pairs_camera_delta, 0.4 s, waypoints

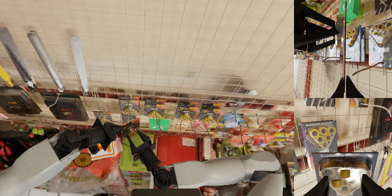R -56 150 982, -55 -73 42, -84 47 -28, 42. L -100 115 907, 70 -14 70, -56 -72 41, 3. Camera 1434, 1 -49 -87

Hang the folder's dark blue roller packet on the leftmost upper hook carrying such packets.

R: position x=+1 y=-2 z=-1 rotation rx=+0.3 ry=-0.3 rz=+0.0 grip=-26 | L: position x=+0 y=-3 z=-2 rotation rx=+0.6 ry=-0.4 rz=+0.3 grip=-3
